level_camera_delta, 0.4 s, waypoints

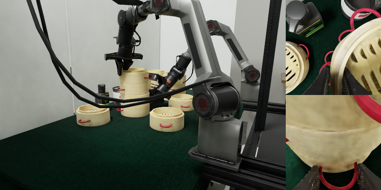R 28 261 956, -65 63 -42, -53 2 85, 42. L -90 99 887, -20 92 33, 86 1 50, 14. Camera 289, 0 22 98, 100 0 0

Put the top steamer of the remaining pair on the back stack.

R500500500500500500458 L499503500498500499528
